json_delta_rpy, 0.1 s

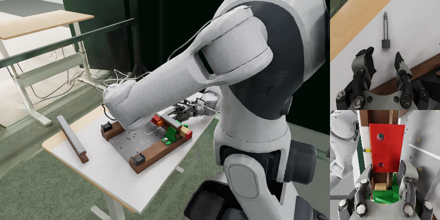R 298 24 81, 52 85 -3, 1 -4 -100, 53. L 557 61 44, 48 -45 -75, -69 -72 -1, 40. Camera -114 660 698, 44 -67 -60, -83 -55 0

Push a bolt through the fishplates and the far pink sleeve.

{"right": {"grip": 0.10}, "left": {"position": {"x": 3.3, "y": -2.0, "z": -4.9}}}
